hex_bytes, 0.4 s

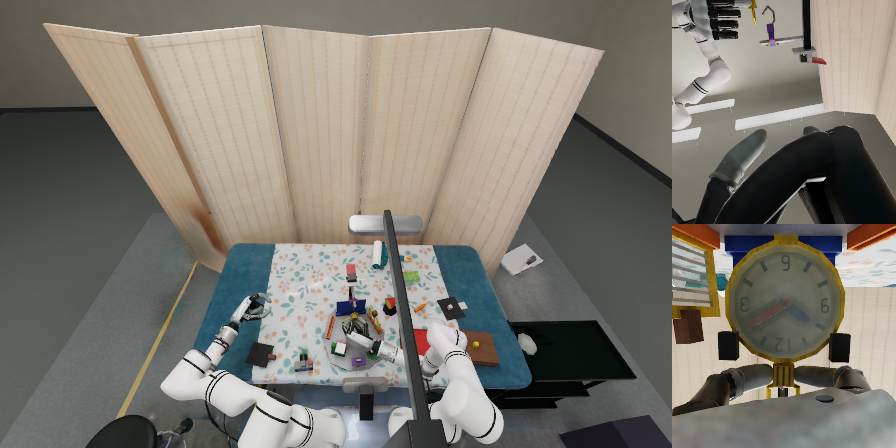R 62 1063 497, -9 16 98, -100 0 -9, 17, tips 2 96 112, -11 116 141, -15 84 77, -31 79 71, -50 84 67. L -267 971 504, 97 -21 14, -17 -10 98, 29, tips 25 95 121, 49 120 140, 39 79 81, 55 75 68, 71 79 61. Camera 1216, -1 72 70, 100 1 0

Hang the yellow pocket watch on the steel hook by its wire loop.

8037F788C8208197A3FFF800800800800800800800800800800800800800800800800800800800800800A97800800800800800800800800800800800800800800800
